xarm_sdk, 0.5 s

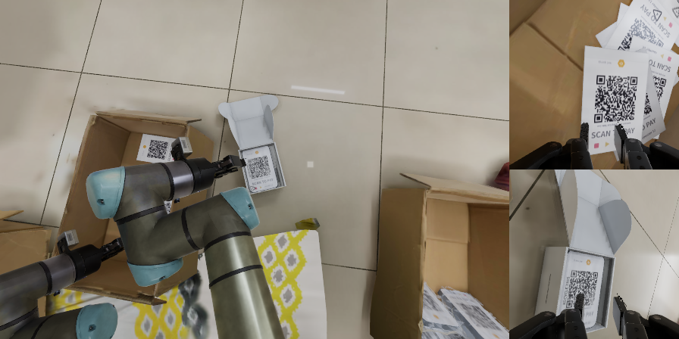R 633 0 177, 29 -59 -75, 28 -70 66, 34. L 399 343 63, 19 -34 -92, 49 -78 39, 30. Camera 548 -55 711, 14 1 -99, 2 -100 -1
right.set_servo_cartesian([633.5, 0.1, 176.9, 138.9, -2.1, 23.4])
right.set_gripper_position(330)
left.set_servo_cartesian([399.4, 342.5, 63.4, 157.3, 1.3, 31.8])
left.set_gripper_position(292)

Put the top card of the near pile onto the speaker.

right.set_servo_cartesian([602.3, 89.1, 186.6, 154.9, 15.1, 49.6])
right.set_gripper_position(328)
left.set_servo_cartesian([399.5, 342.5, 63.5, 157.3, 1.3, 31.8])
left.set_gripper_position(294)
